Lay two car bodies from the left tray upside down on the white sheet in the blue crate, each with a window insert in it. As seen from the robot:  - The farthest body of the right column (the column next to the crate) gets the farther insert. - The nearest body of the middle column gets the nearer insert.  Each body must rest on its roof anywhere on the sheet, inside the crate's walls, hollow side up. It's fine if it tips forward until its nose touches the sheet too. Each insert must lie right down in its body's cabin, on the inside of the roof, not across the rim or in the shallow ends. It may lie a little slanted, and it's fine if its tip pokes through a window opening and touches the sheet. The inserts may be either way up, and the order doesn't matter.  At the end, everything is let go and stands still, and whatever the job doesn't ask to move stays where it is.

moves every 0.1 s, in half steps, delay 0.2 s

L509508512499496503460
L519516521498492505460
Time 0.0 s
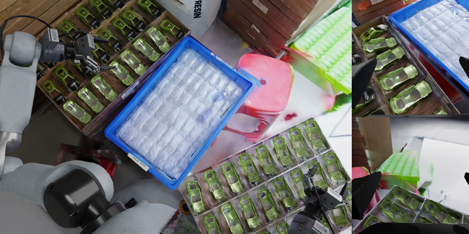C576 R631734262561525575578496438099e521733142 L453740365577561519520505402098e385702262

L538528537495486508460e498486529
L550536551492482512476e501488542
L564550559489480517488
L573556572490474519500
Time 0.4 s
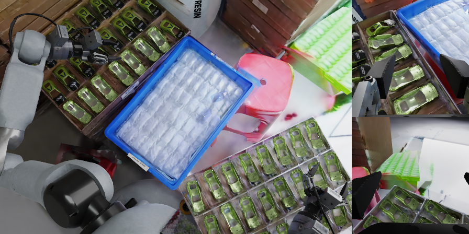C576 R631734262561525575578496438099e521733142 L459746373571566524530503405049e387702267

L579556577490472519500
L577556577490472519500
L575558578490472519500e525432619
L576558580490472519500e518372647
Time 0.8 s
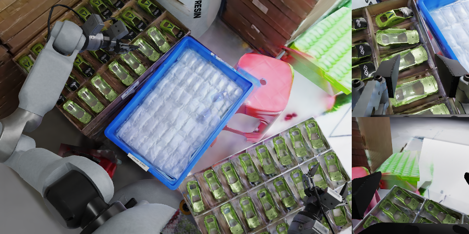C576 R631734262561525575578496438099e521733142 L473758389554578532549501413045e393699284

L560572582487470527500e554376655
L552578585485466527500e597406645
L545566590489466526500e616428629
L540558598491464527500e635430621
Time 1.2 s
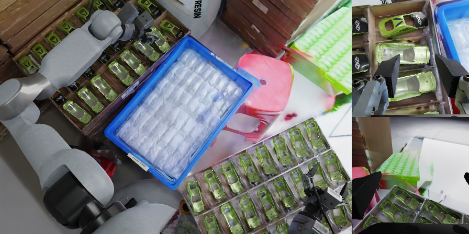C576 R631734262561525575578496438099e521733142 L490768400542584533562500421045e403687306

L527544597493468526500e632438601
L521532593497472525500e628448586
L510512580501478519500e603458561
L502500559502486512500e568472536
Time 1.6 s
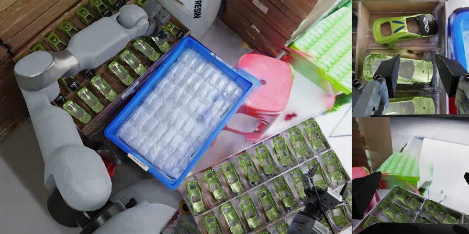C576 R631734262561525575578496438099e521733142 L499779410528591532573502432045e419680321

L493498531502494506500
L493502509
hold
hold
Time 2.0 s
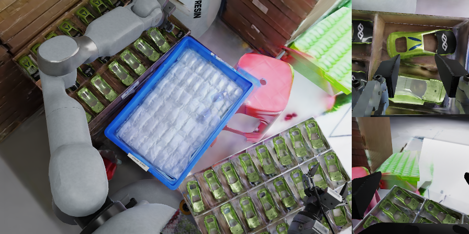C576 R631734262561525575578496438099e521733142 L499779417521592534577506436045e430676327

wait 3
L505518509500496500500
L510536515503492501500
L512552519503492501500
L507562523502492499500
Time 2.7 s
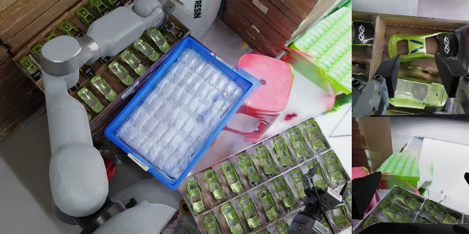C576 R631734262561525575578496438099e521733142 L501782419520591536578507438045e433678327

L498548522
L490532513e534502506
L490514508499498503471e518490508
L494502507501500502471
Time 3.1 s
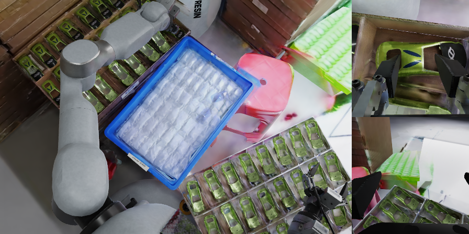C576 R631734262561525575578496438099e521733142 L503791422520591537580507441045e441683328

L499498503500500500480
L497502499500500500491
L499502498500500500491
L499500498500500500491
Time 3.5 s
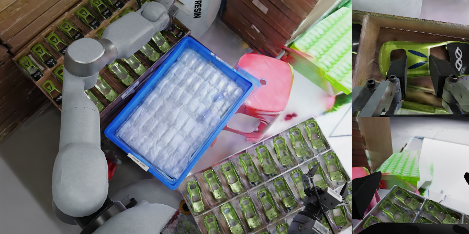C576 R631734262561525575578496438099e521733142 L503792423519591538580508441027e443681328

R489498504503496501469 L499482498
R476496509506490500469 L498464501
R456494515511482500477e521482449 L503430497499500496490
R445496519513478501493e527478438 L509404486495502493490
R427498526516470502500 L521402443485504478490
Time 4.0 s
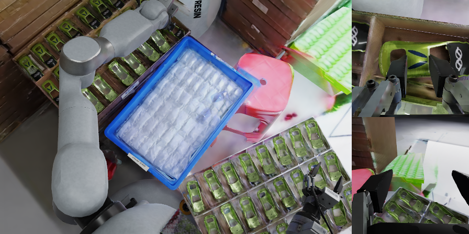C576 R626732264556521581582500443069e522732139 L501785422518591537581508441027e437677328

R410496533520464503500 L531414404474504465490
R407496532520462503500 L530430379468506461490e410440477
R403498533521462505500e522488474 L530436373468506461490
R403496533523462504500e527492485 L527442370467506459490
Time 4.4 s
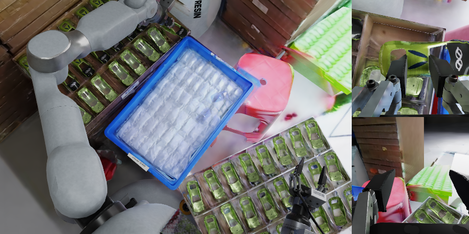C576 R609729271534508594594507466068e526729131 L505767407538590522579481442027e422668326

R400498535522460502500 L527442370467506459490
R402496536523460504500 L523442371467506459490
R404494535523460504500 L525438372467506459490
R404494535522460502500 L522438374467506459490
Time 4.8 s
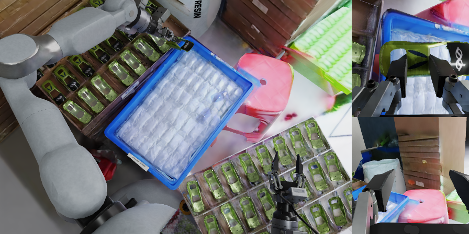C576 R588726278505490599599513496068e530728130 L510754381564577500566445449027e407660319

R405494537523462504500 L521442372467504459490
R404492539525462503500 L518446371467504459490
R401492538525460503500 L520444368465506460490
R405492537523460504500 L518442371465506460490
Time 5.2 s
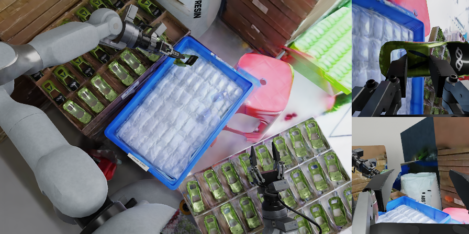C576 R564723285474470592594512531068e537732141 L516738353586547481539414467027e398655312

R406494539523460504500e544514575 L517442371465504460490
R411494537520464503500e549508576 L517444371465504460490
R415498535518466502500 L518444371465506460490
R425496529518470502500 L517448384469506465490
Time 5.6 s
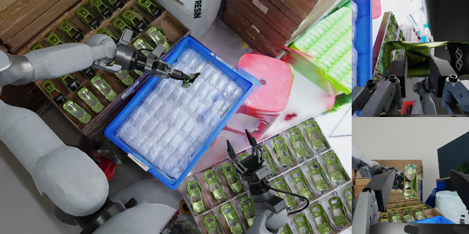C576 R547720291454457577584507554068e543734154 L519727331594517472514402486027e395654310

R437496526516474502500e539496567 L515452395472504468490
R456500519510482503500e547490544 L510462421477502475490
R463506514506484500500 L507474435482504481490
R472506506504488499500 L505478457489502487490
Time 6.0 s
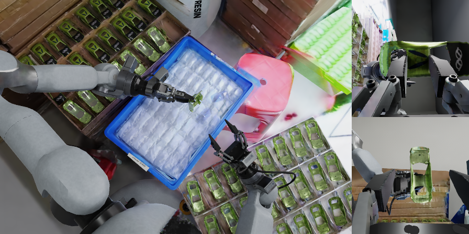C576 R533718296441447561572500570068e550734167 L522716310594488469489401506027e397655311

R478500511504492500500e530490523 L504484466490502491490
R487500505e528492511 L502490482493500494490
R493506503 L501496491
R500504500
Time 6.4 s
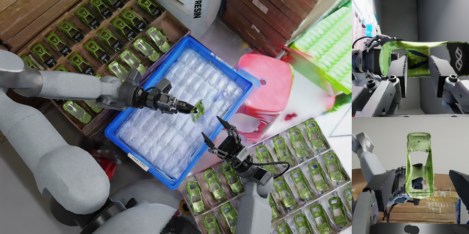C576 R530717298438445556568498573068e554733171 L523714304593481469484402511027e398657312

hold
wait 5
R487490511
R475478523
R460462530
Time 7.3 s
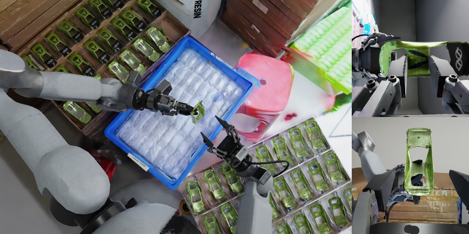C576 R529718298438446557569499573068e555733172 L523713304593480470483402512027e398657312

R455456534e515494516
R465466526e521492511
R475478514
R490490506499500498467
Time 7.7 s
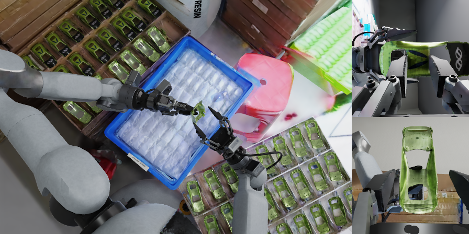C576 R522711305438446557568499573068e555733175 L523713304593480470483402512027e398657312

R494494502500500500467
R497496499500500500476
R500498500500500500490e508498499
R500498500500500500490
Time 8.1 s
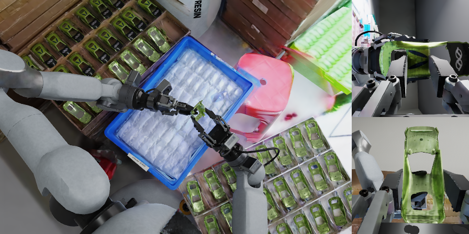C576 R521711306438446557568499573046e557732175 L523713304593480470483402512027e398657312

R500498500500500500490
hold
hold
L500500500502500499514
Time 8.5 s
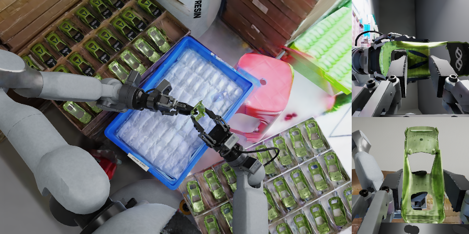C576 R521711306438446557568499573046e558732175 L523713304593480470483402512027e398657312

L500500500502500499514
L483504507500500500511
L468508510
L438522522502500506506
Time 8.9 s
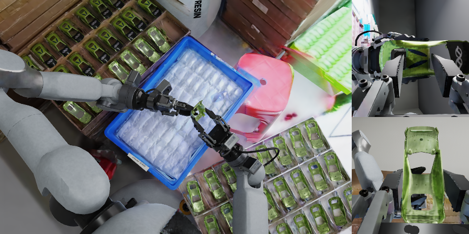C576 R521711306438446557568499573046e558732175 L522712304593479469482402512039e397656312

L418528525505500507506
R498512501496500495490e519494493 L399544537515498518500
R494524502489500489490e527492485 L388556537523500527500
R490544502481500479490 L380556540529498532500
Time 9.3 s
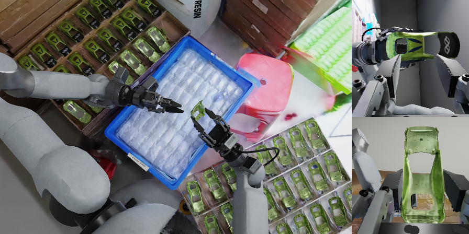C576 R521711306438448558569499573046e559731174 L506718308593486467488401506045e394651308

R484554504475500475490 L381556537529498532500
R482568505468500467490 L381556537529500532500
R479576506466500462490 L382556539529500532500e495450481
R479578506465500460490 L380554540529498532500e501450485
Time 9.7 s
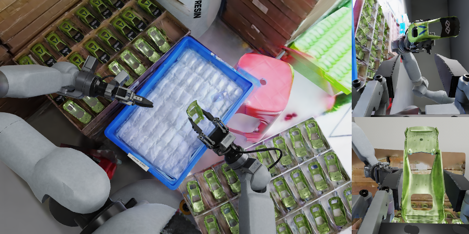C576 R518725307430473566569501572046e566729169 L482729315593514466510402485045e388641300

R476578505463500461490 L381554536529500532500
R476578505463500461490 L381554537529500532500
R476576505465500460490 L380554538529500532500
R476578505463500461490 L377554537529500532500
